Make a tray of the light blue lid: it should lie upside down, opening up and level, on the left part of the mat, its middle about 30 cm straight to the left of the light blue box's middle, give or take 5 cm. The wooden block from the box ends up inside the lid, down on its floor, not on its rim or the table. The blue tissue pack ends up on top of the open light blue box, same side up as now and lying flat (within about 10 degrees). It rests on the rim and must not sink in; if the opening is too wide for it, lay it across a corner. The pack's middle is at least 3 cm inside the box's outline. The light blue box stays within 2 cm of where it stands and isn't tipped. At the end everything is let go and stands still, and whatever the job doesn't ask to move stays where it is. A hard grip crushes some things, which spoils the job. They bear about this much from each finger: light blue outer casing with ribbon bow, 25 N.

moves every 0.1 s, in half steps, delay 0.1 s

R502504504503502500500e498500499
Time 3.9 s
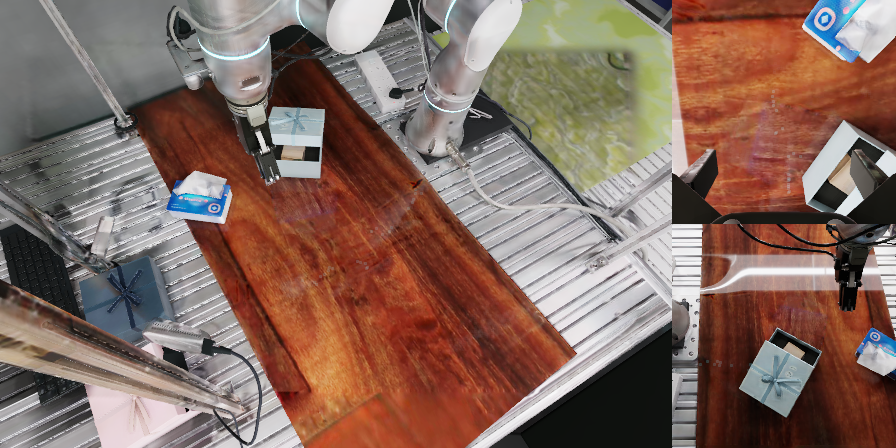C563 R464675370497600498548500412096e557526429

R509516517507506498500e492502494
R520534533515512494500e486504486
R529550554523518493500e476506479
R534558570531522494500e473508473
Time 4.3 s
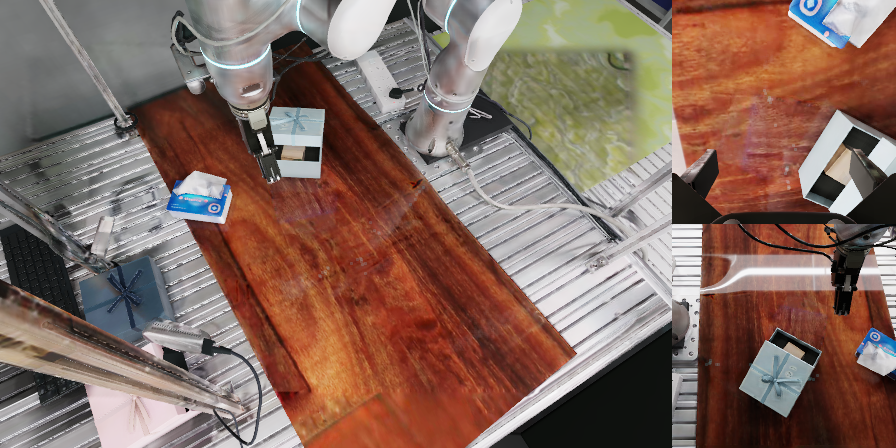C563 R465679375499600505541505409095e556527428

R540560582535524494500e471508469
R539560589538526497500e467510464
R536554597540526501500e468512462
R535546601540524504500e471512459
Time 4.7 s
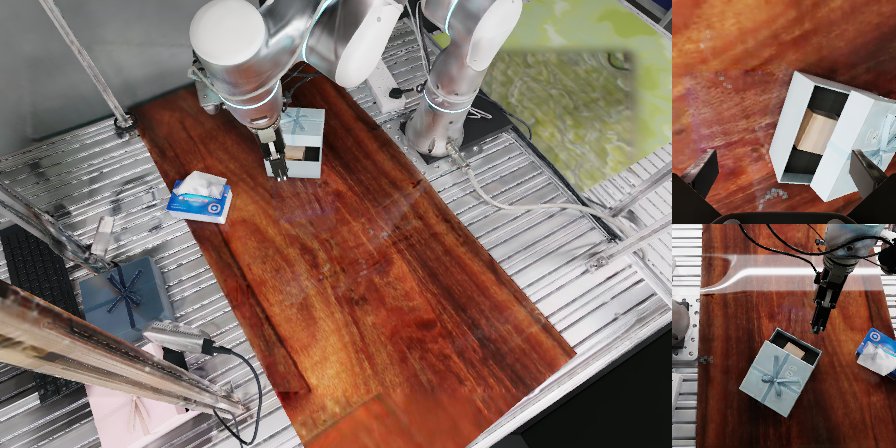C563 R471689391503595530523528407095e550529422

R530534598541522507500e474514459
R524524593538520510500e475514460
R516518579534516512500e479514465
R512510568530512511500e484512469
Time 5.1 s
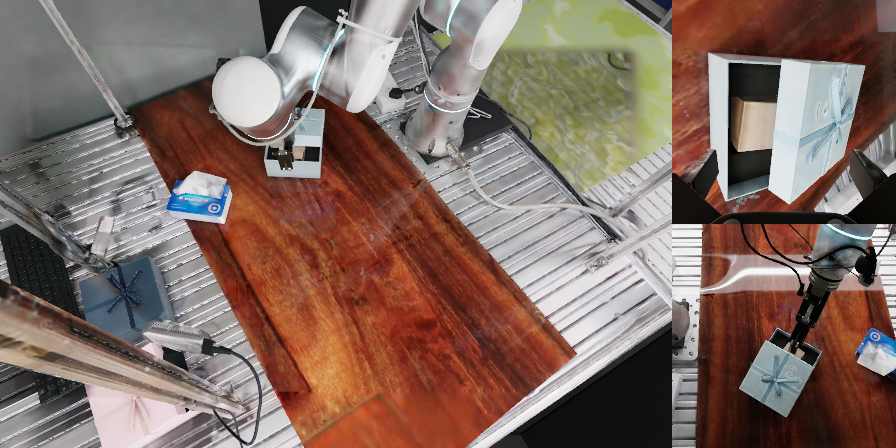C563 R475694409503584554504553416095e545531414

R509506550521508509500e489510476
R505502529513504506500e494504485
R504502514e497502495
R502502504
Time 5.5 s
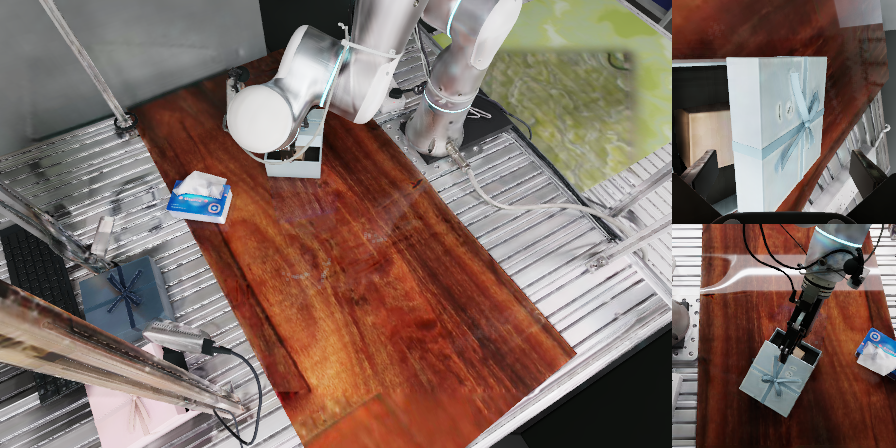C563 R477695418502577564497564423095e542533410

hold
hold
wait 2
R501508506
R501516511497500500500
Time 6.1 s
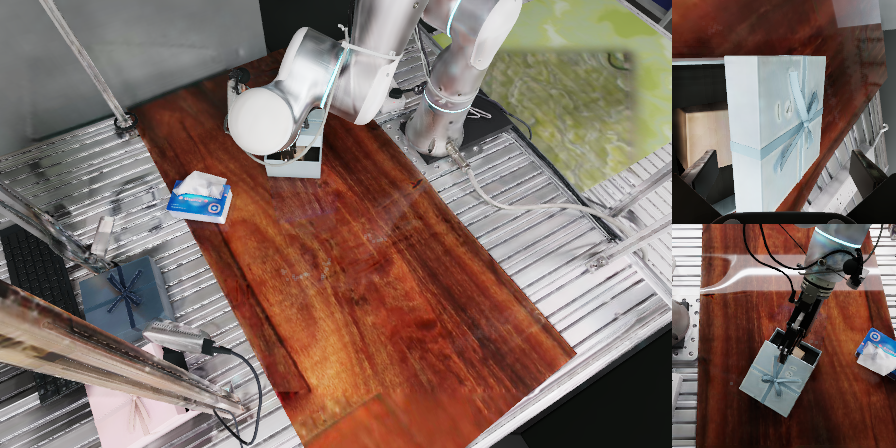C563 R477696418502576564497564424095e542533410

R505522517
R505522522
R504520521
R504520521
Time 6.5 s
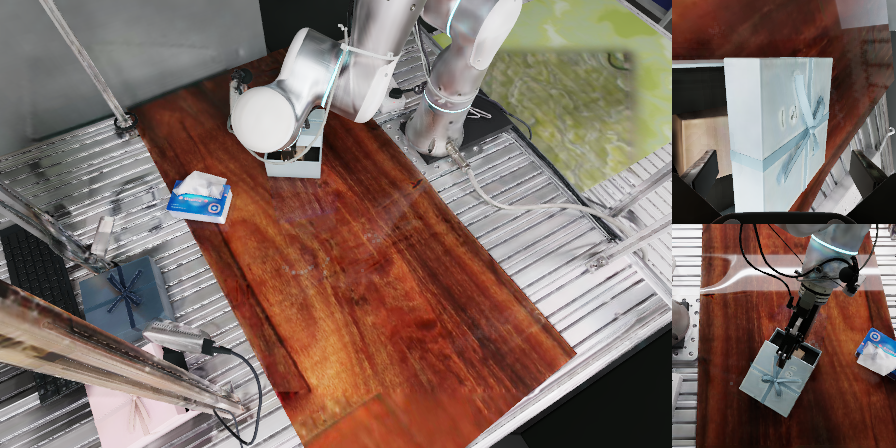C563 R477699420501577563497563423095e541533410

R504516521
R504512524
R503506525503500500500
R503504525506500499500
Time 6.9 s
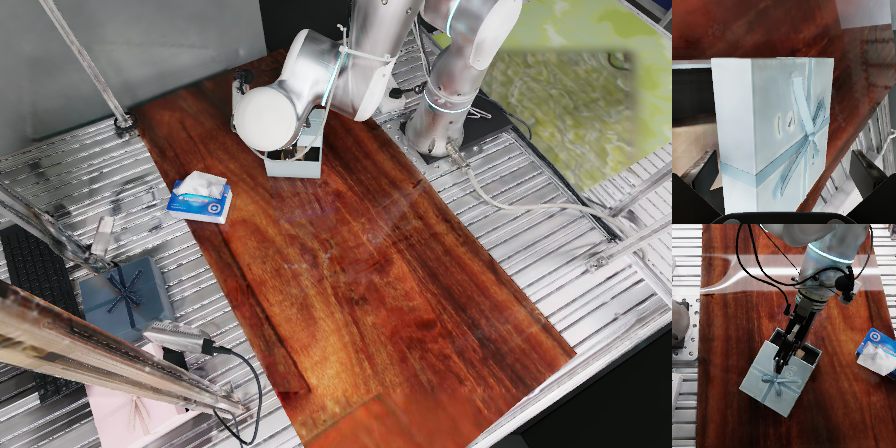C563 R477702423501577564497564423095e539534409

R504500524514500498500
R503494525521502499500
R499492514528500499500
R494490511534498499500
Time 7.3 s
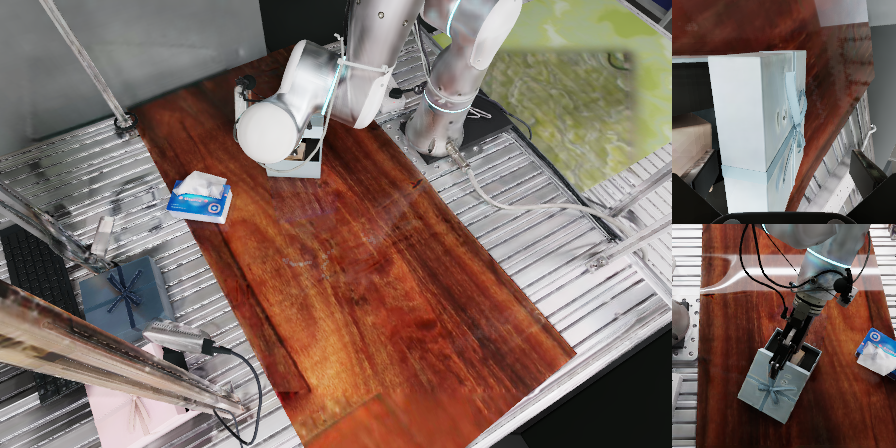C563 R478701429503569572497573431095e536537405

R494492508530498498500
R494494511521498499500
R494490513520500500500
R498486516521500499500
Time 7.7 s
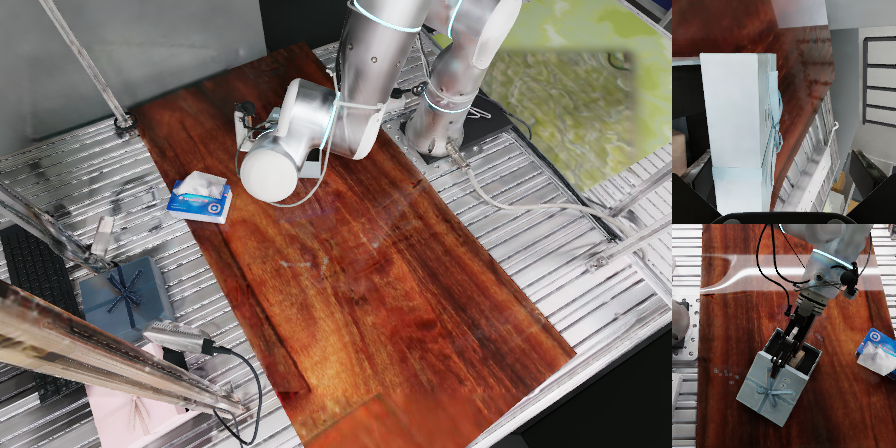C563 R478698433503553585498585447095e531543393

R496486515521500499500
R496484515520500500500
R497482513518500499500
R497480513518500499500
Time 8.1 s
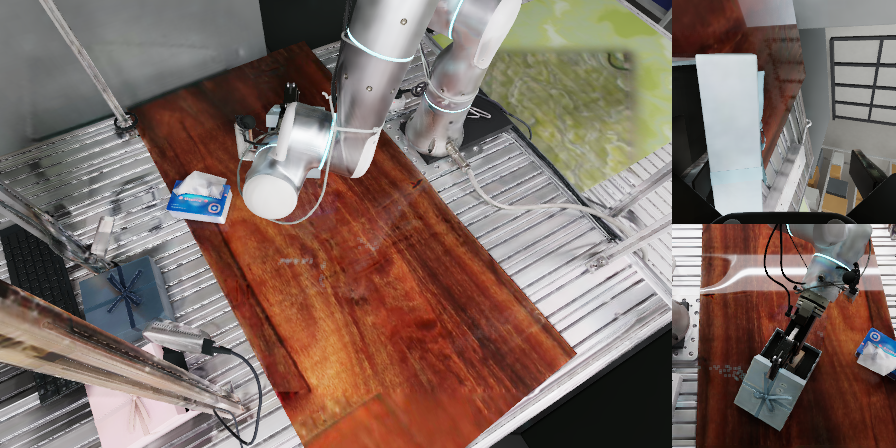C563 R478695436503540592498592460095e529549386

R497478508520500500500
R498476503523498500500
R497476495523498500500
R496476492524500499500
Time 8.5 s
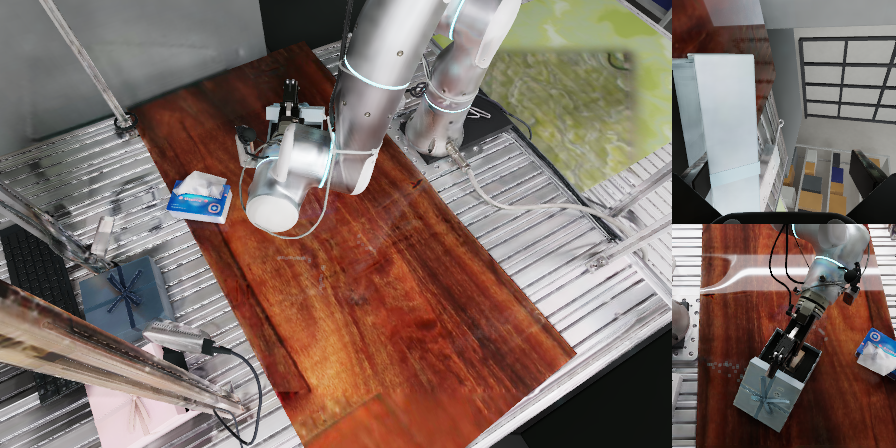C563 R478689438503526597499597474095e527555378

R496478489523500500500
R494480485523500500500
R497478485520500500500
R495478483516500500500
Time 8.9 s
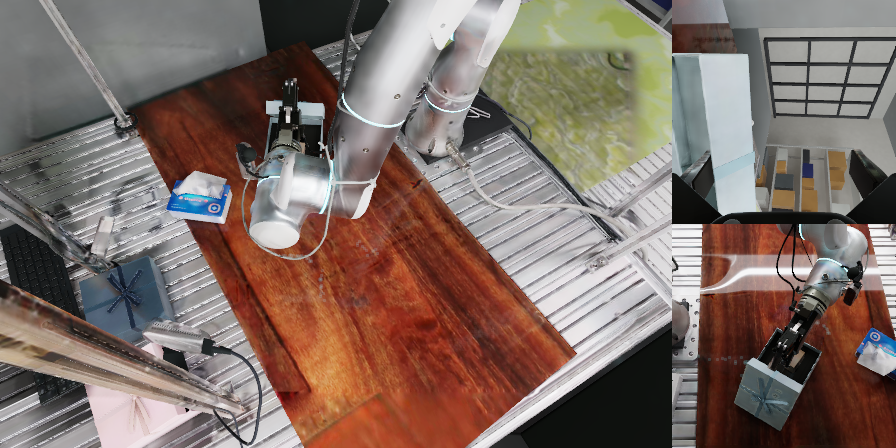C563 R478684437503509600499600491095e526563369

R497476488513500500500
R497476490510500500500
R499476494
R498474496
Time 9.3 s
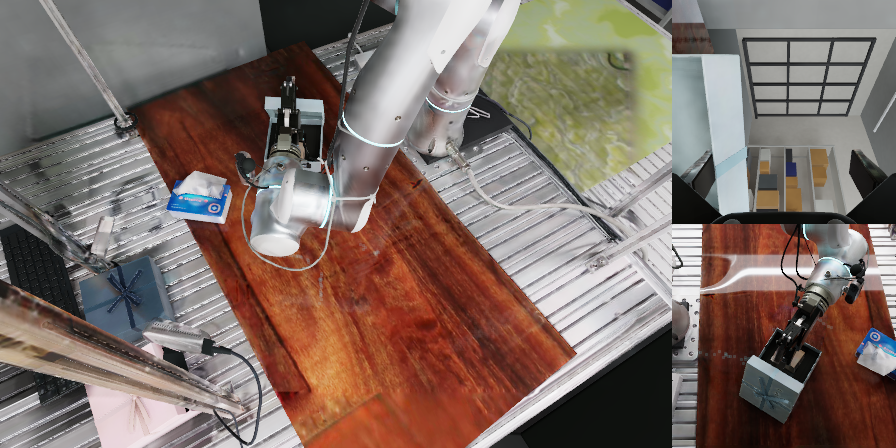C563 R478679435503500600499600500095e527567365

R499474502
R499474507
R502476517500500500460
R503480522500500500460
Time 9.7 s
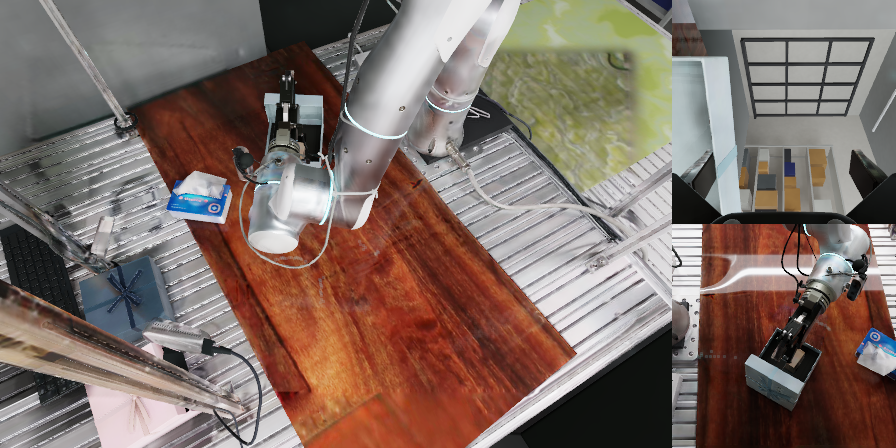C563 R477674435503500600499600500095e528564367

R503486525501500498460
R501490524501500498460
R501492521500500500460
R502494514500500500460
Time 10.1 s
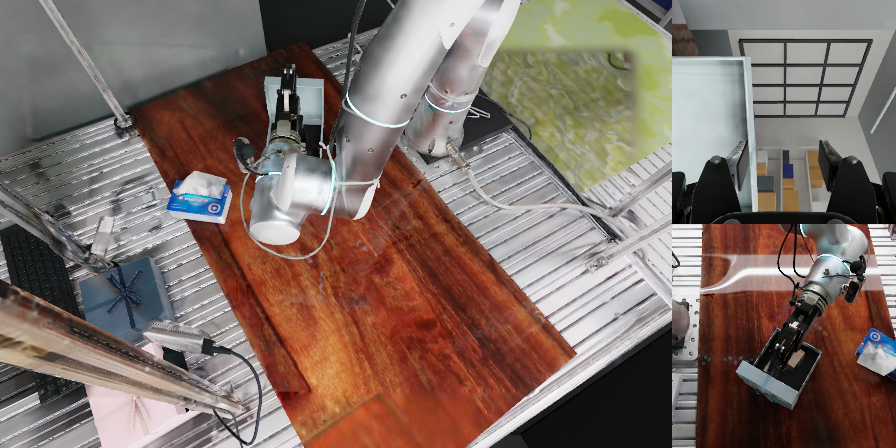C563 R477672439503500600499600500048e529562370

R502488514500500500461
R502482517500500500478
R502478514500502500486
R501478508
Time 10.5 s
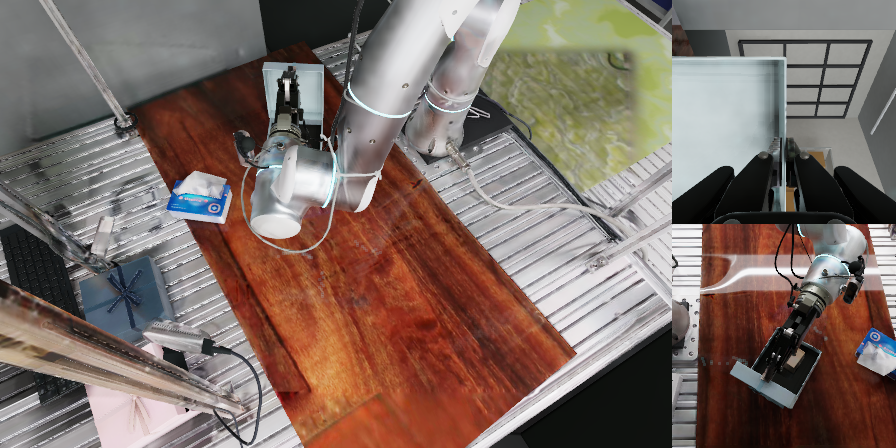C563 R478669442502500600499600500002e529559372

R499476504
R500476503
R500484503
R500494503
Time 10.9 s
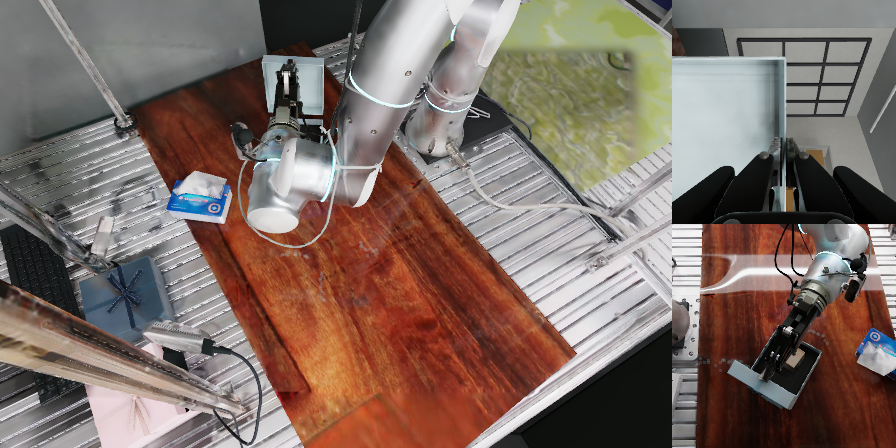C563 R478665442503500600499600500002e530557374

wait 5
R500506503
R501514506
R501520508
R501520508
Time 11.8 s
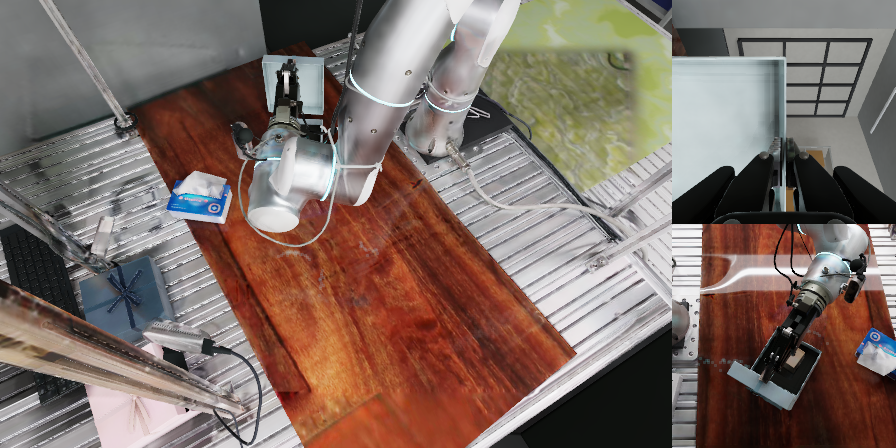C563 R478666443503500600500600500002e530557374

R501522506
R500526503
R500530500
R501530496
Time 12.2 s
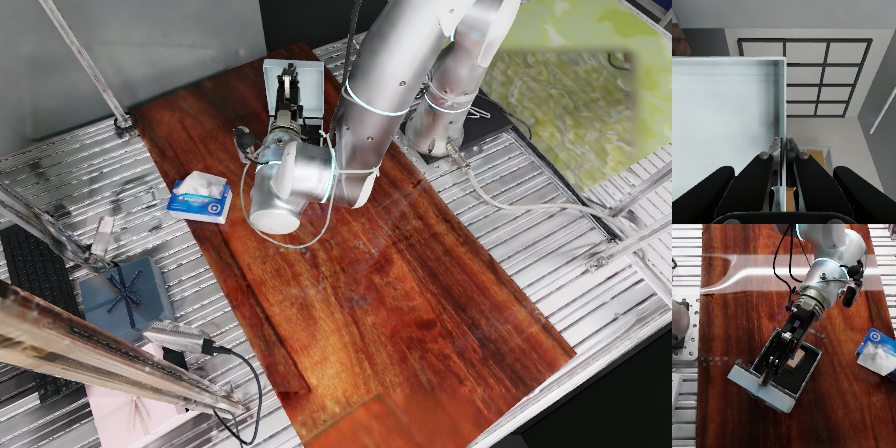C563 R478670444503500600500600501002e528560372

R500530490
R500530487
R500532487
R501532486
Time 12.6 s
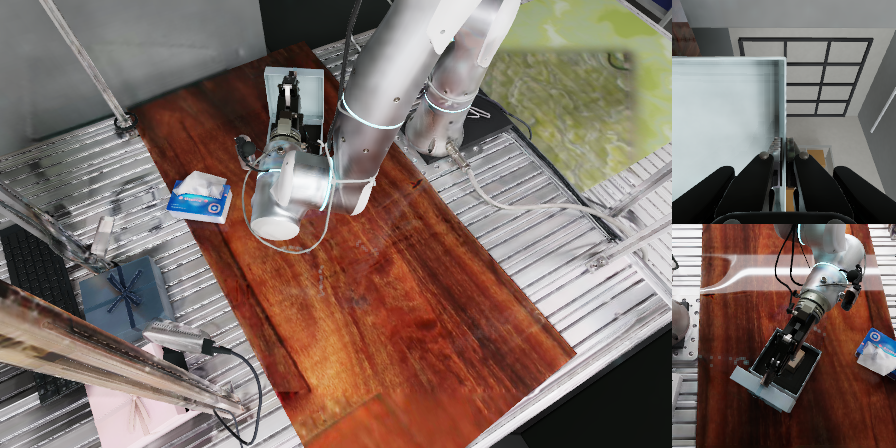C563 R478675443503499600500600501002e527564369

R500530484
R498530486
R498530486
R500528487
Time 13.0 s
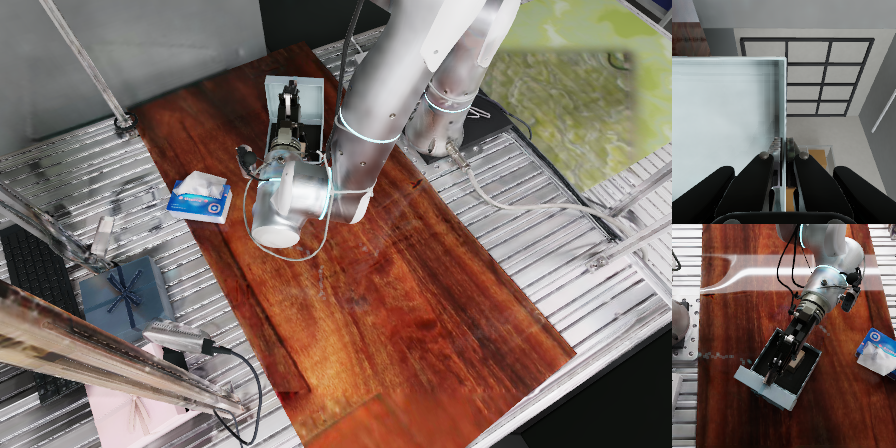C563 R478681441503499600500600501002e525568366

R500524487
R500522490
R501518493
R501514496
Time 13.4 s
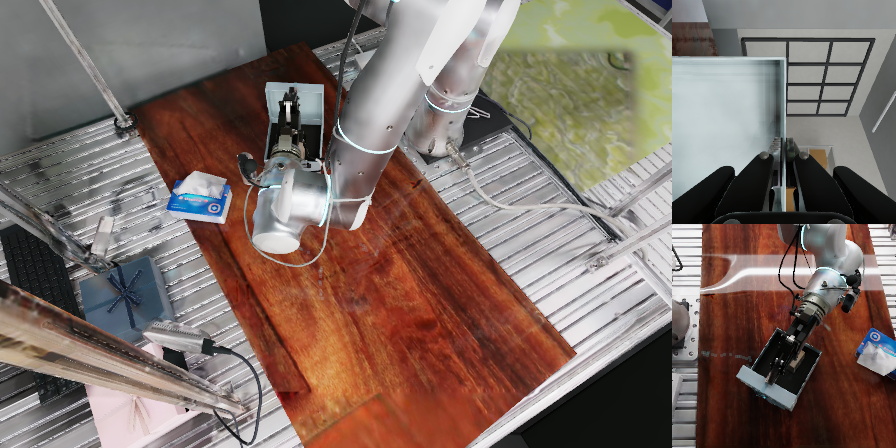C563 R477684439503499600500600501002e524572364

R502510497
R501510498
R501508498
R501506498
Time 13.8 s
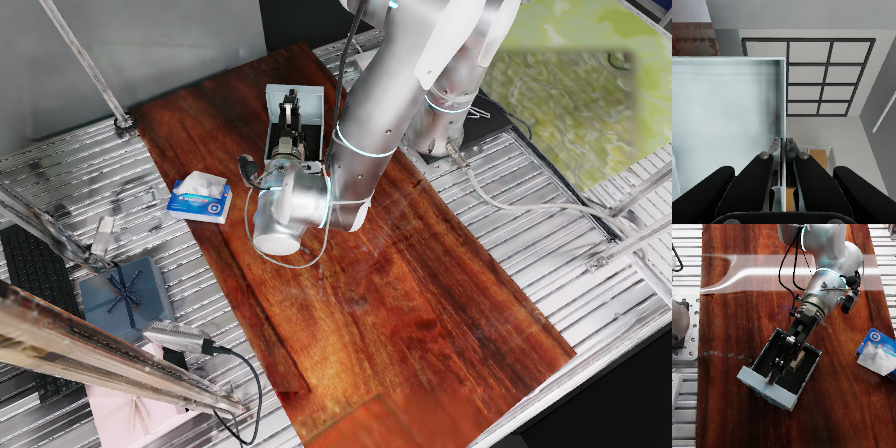C563 R477686439503499600500600501002e524573363

R501504498499500502514
R501504498499500502510
R501504498500500500509
R501504498
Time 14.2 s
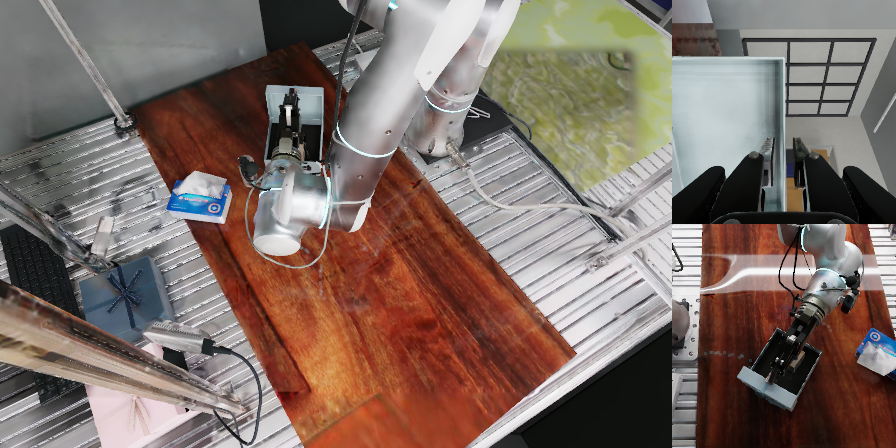C563 R477686439503500600499600500013e524573363

R502504501
R500502503
R501502506
R501500508
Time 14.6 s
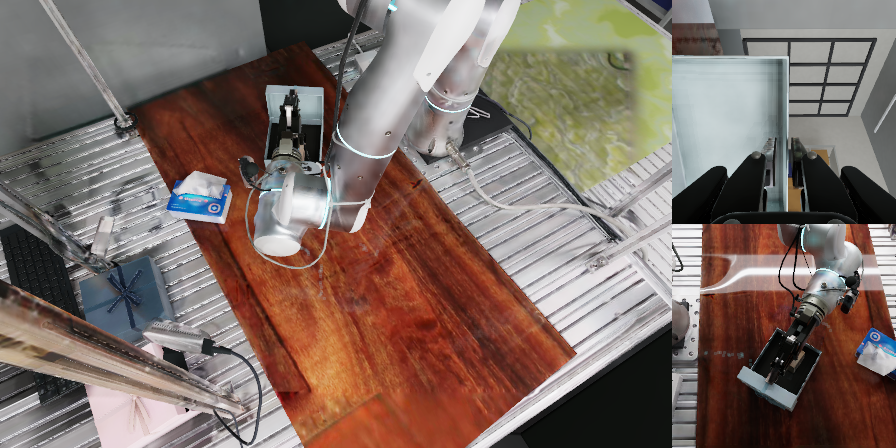C563 R478687439503500600499600500011e524573363

R501498508
R499496507
R498496503
R498498503
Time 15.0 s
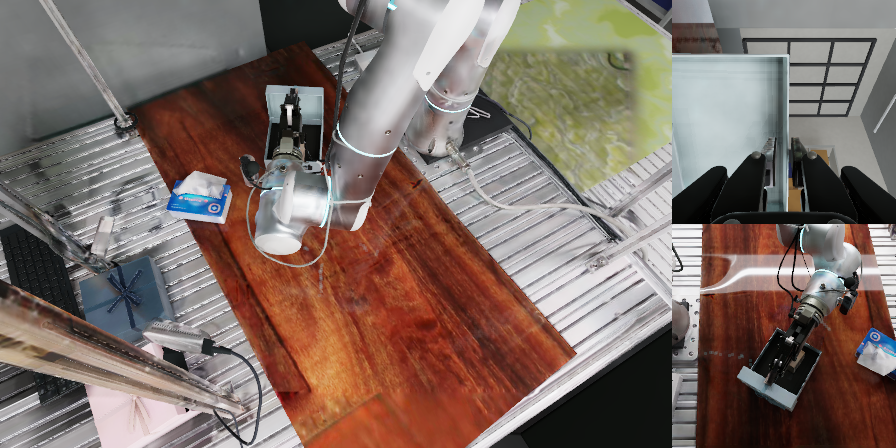C563 R478687440503500600499600500011e524573363

R499498502500500500490
R499496502500500500490
R499494504500500500490
R499494504
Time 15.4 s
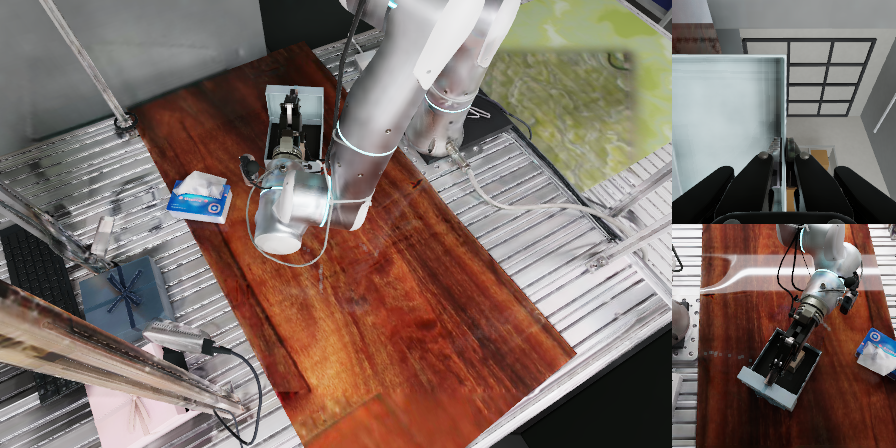C563 R478686440503500600499600500002e524572363

R499488504
R499482504
R499474504
R499470504
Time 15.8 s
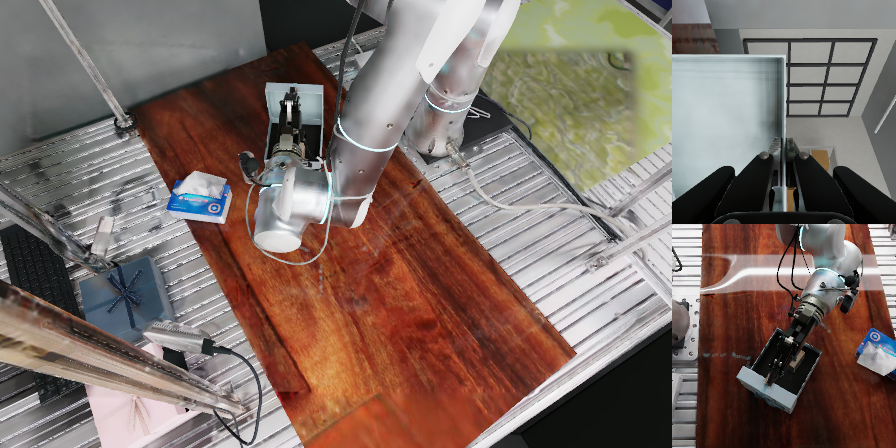C563 R478684440503500600499600500002e524570365

R499470504
R500470503
R500468503
R499468502
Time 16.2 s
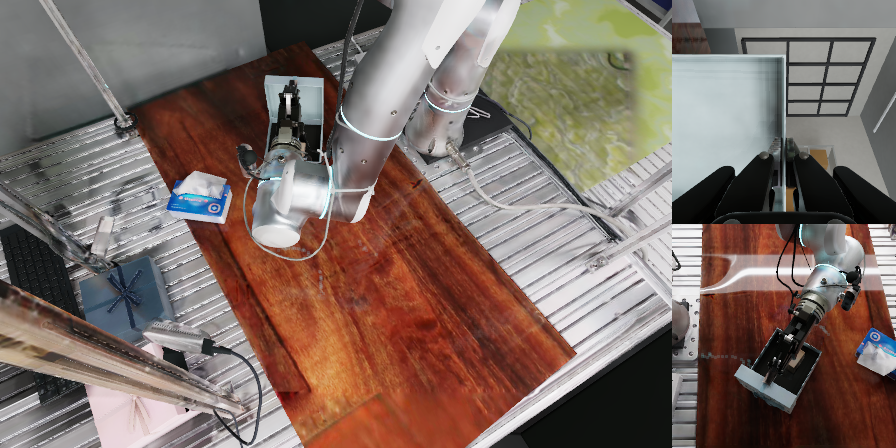C563 R478679441503500600499600500002e526566367

R500470503
R500470503
R500468503
R500468503
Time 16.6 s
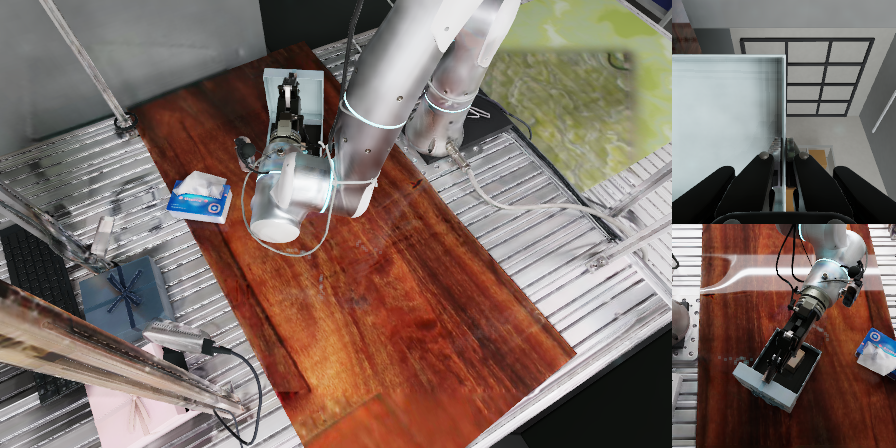C563 R478673441503500600499600500002e528562369

R500470503
R499470504
R498470503
R500468503
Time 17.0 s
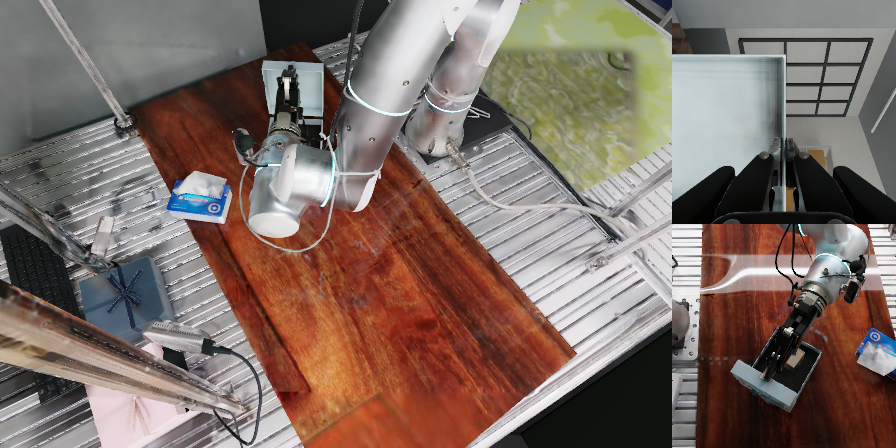C563 R478668441503500600499600500002e530558372

R500480500
R500492500
hold
hold
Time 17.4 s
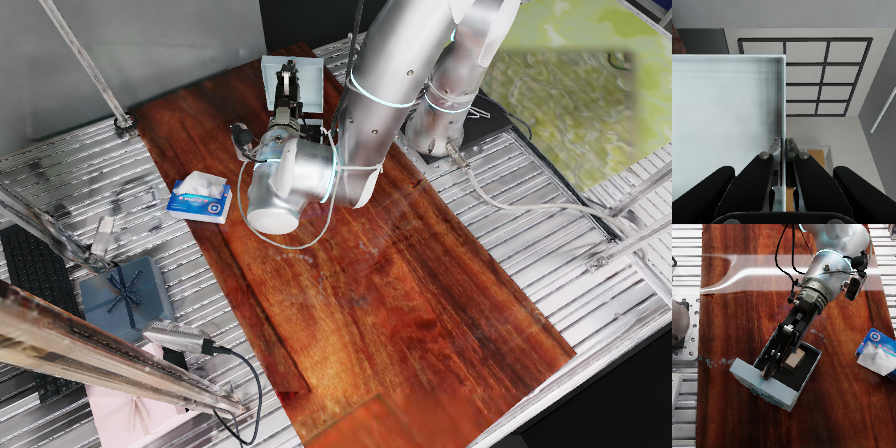C563 R478665441503500600499600500002e531556374

hold
R502496491493500499498
R506496479486498499498
R508498471473496499498
R509500469464496497498
R509496472461496497498
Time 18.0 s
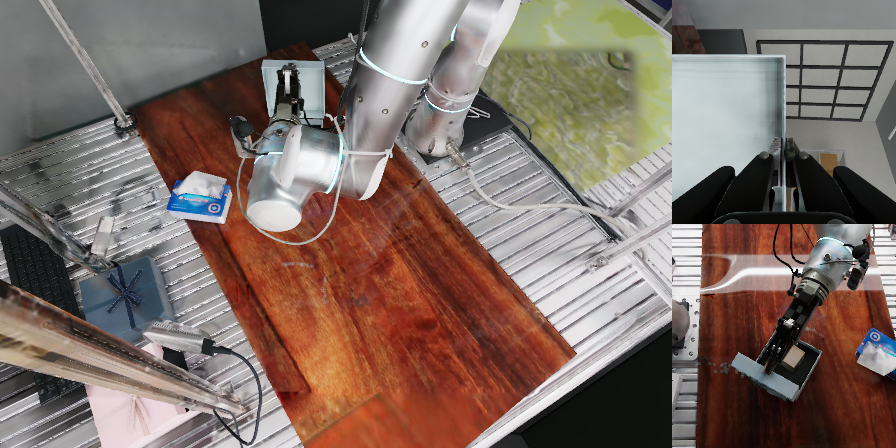C563 R479665438501513599501599487002e535549381

R510494475463496499498
R511498476464496497498
R510500475464496497498
R511500476463498499498
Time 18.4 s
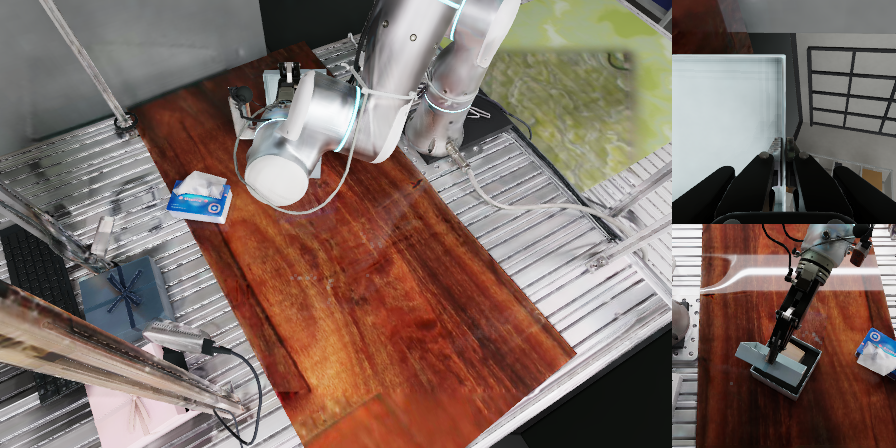C563 R480665432499538593504593462002e544536399

R510502475463498499498
R510504475463498499498
R511506476463496499498
R511506476463496499498
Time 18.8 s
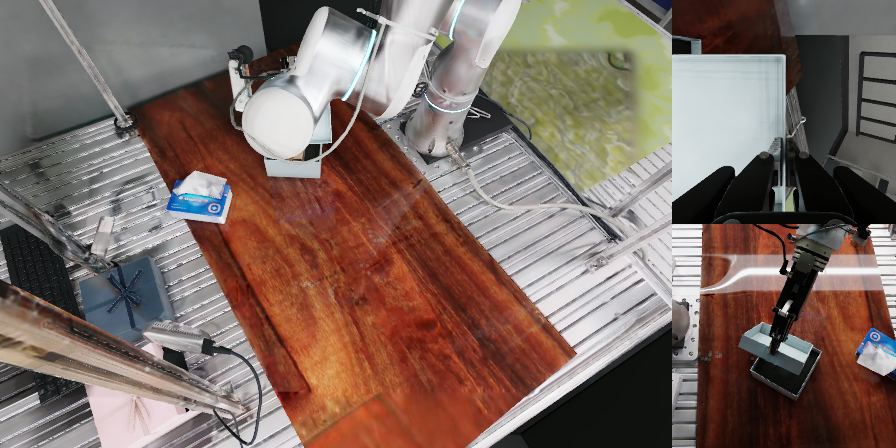C563 R481666426498560580507580440002e554528416

R510506477464498497498
R509508479466498498498
R509510479464498500498
R510510480463498499498
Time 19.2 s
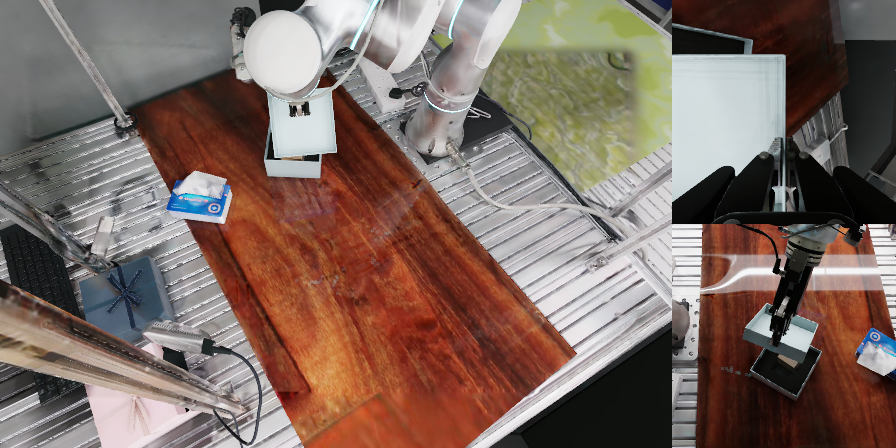C563 R483668420497579562510561422002e564525432

R511512483464498497498
R510512485466500498498
R511514483466500498498
R511514483463500499498
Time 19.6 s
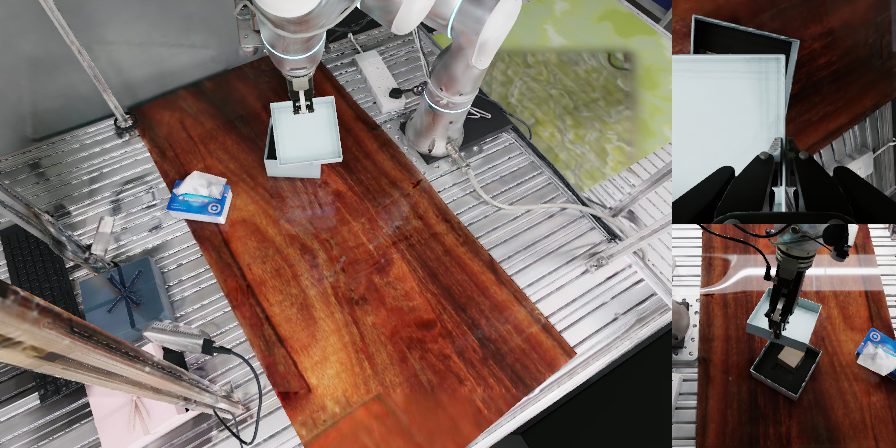C563 R485671415498592539514539409002e574526444

R510514485463500499498
R510516487464500497498
R510518487466500498498
R510518487471500498498
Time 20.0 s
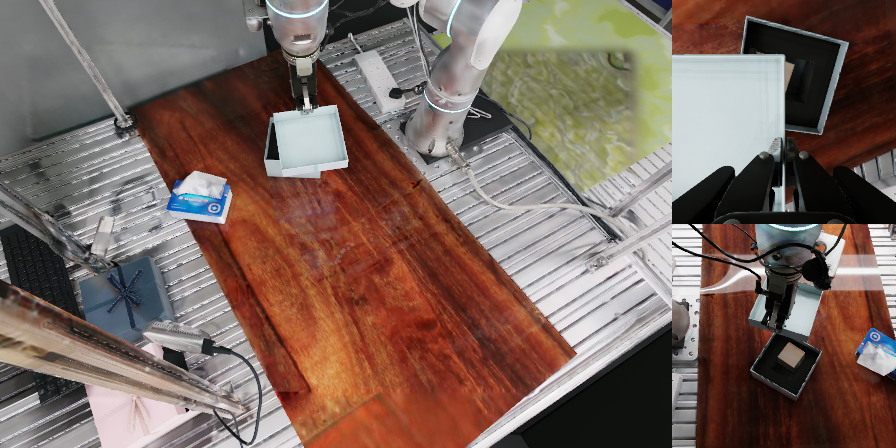C563 R486674410499599514517514403002e582527453

R510518487477500497498e519502502
R510518485486502499498e507498488
R507516485
R510518480
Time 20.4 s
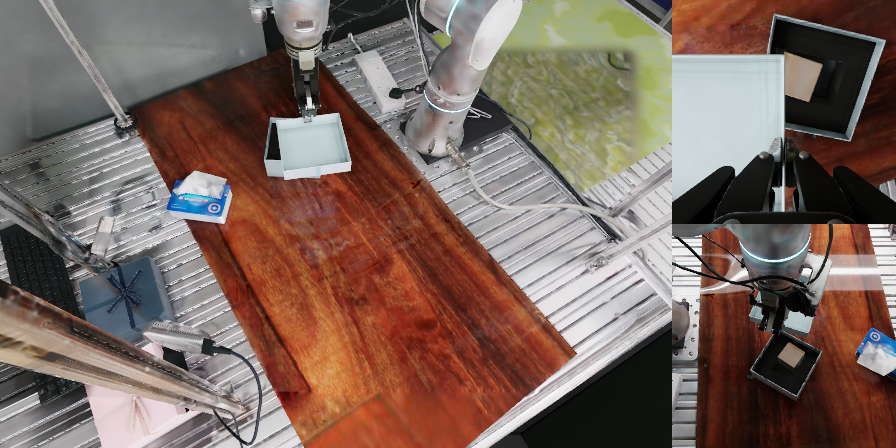C563 R488677407500600500517500401002e585528454

R509518479
R512518479
R512518479
R513520477
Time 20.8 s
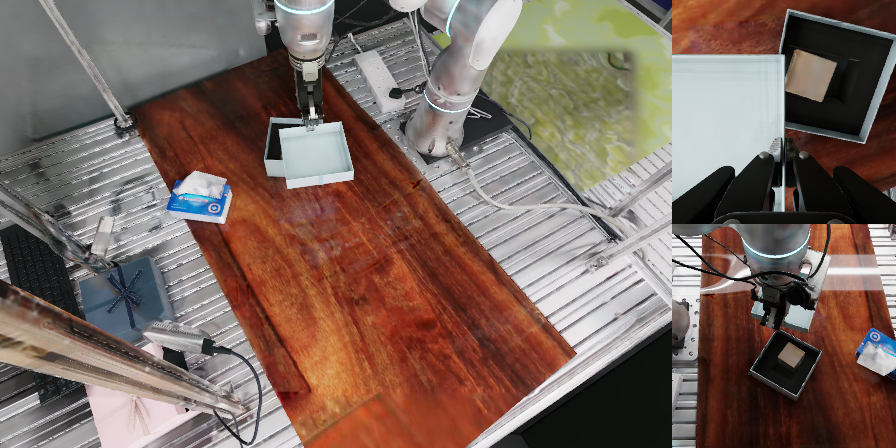C563 R490680403500600500517500401002e583527452

R512520479e487494474
R512518479e488494473
R510516477
R507516475
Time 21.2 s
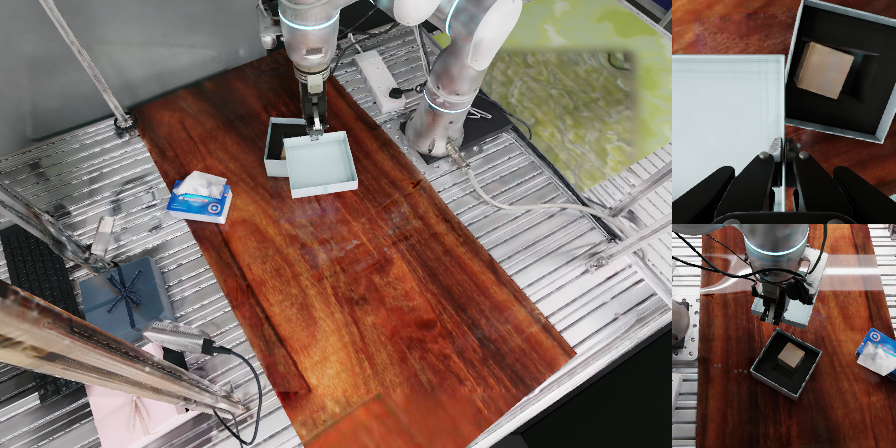C563 R492684399500600500517500401002e581526448

R510518477
R513518480
R515518478
R513518480
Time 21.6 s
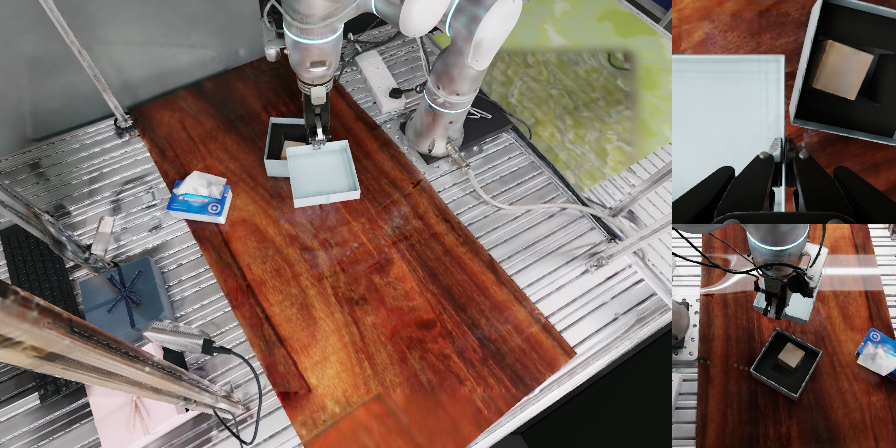C563 R493687395500600500517500401002e578526446

R513520480
R513520480
R515520478
R516518480
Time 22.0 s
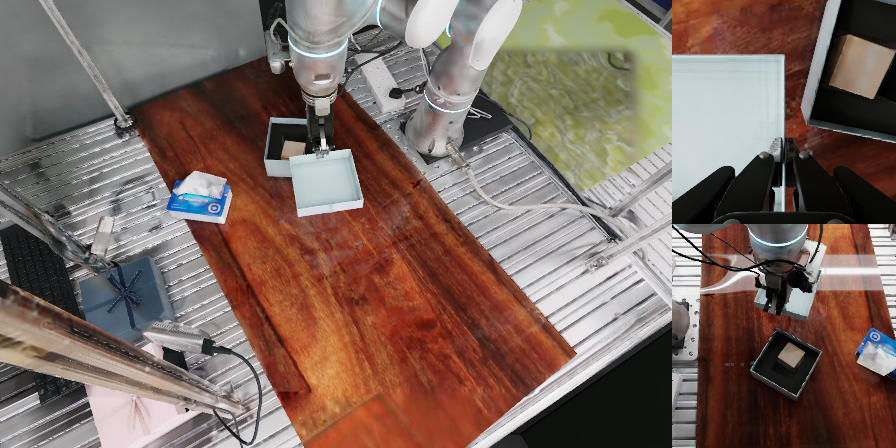C563 R495690391500600500517500401002e575525443

R516518480
R513518480
R513518480
R516520480
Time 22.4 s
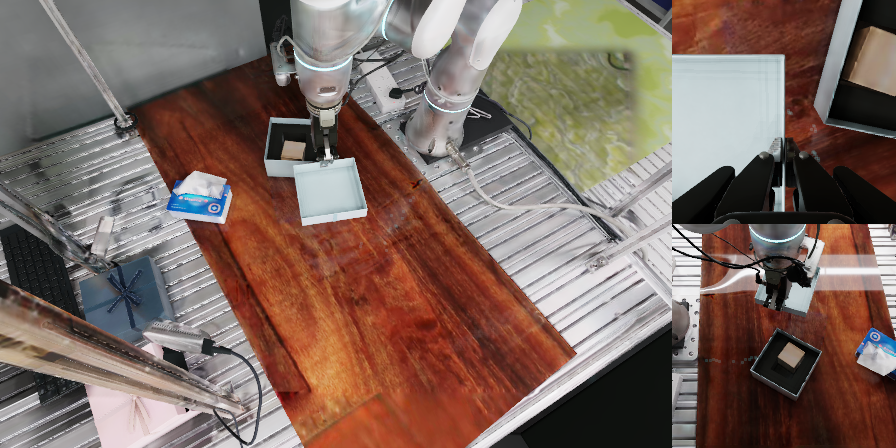C563 R498694387500600500517500401002e572525440

R517520478
R517520478
R515518481
R515518481
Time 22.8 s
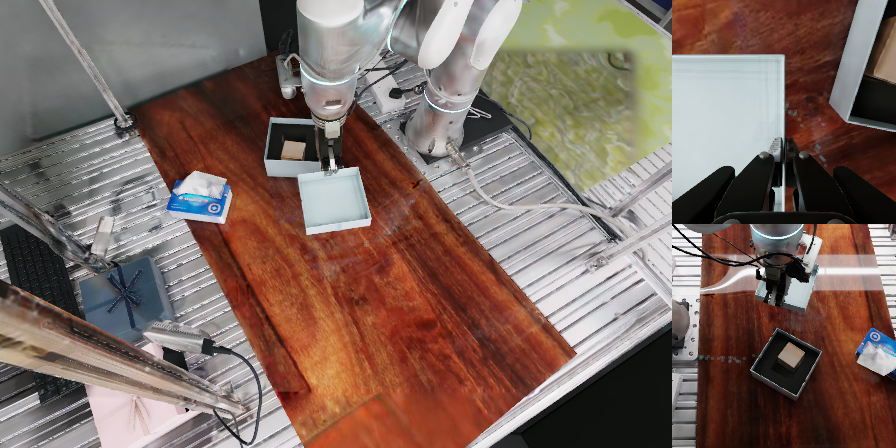C563 R500697383500600500517500401002e569525437

R515518481
R516518480
R515516481
R515516481
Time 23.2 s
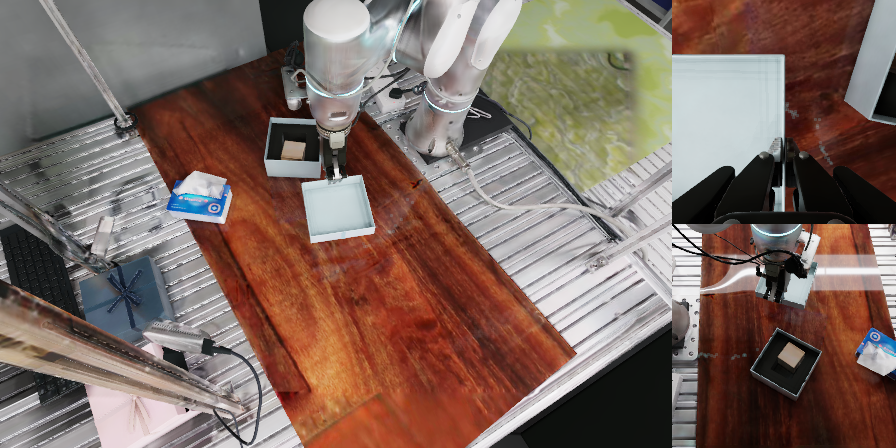C563 R503700379500600500517500401002e565525433

R515518481
R516520480
R516520480e472504491
R516518480e471506492
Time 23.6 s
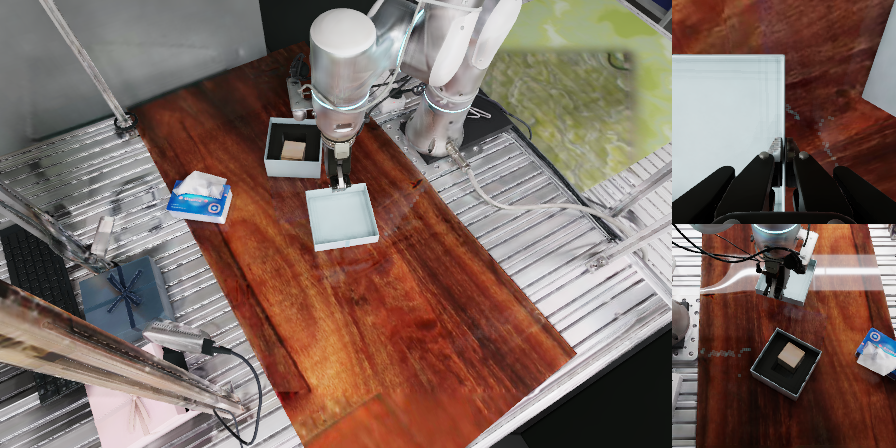C563 R505704376499600500517500401002e562526429

R520516475
R517516472
R509514479
R508516483
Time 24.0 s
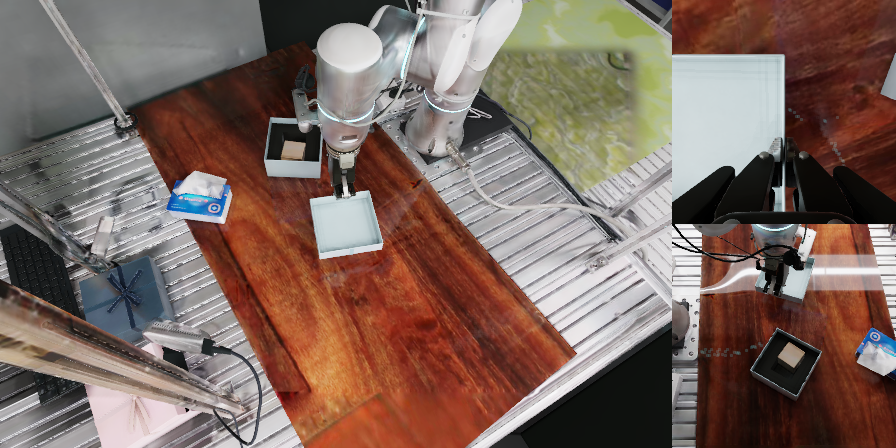C563 R508707372500600500517500402002e557527427

R507516485
R507518488
R506520492
R505522494
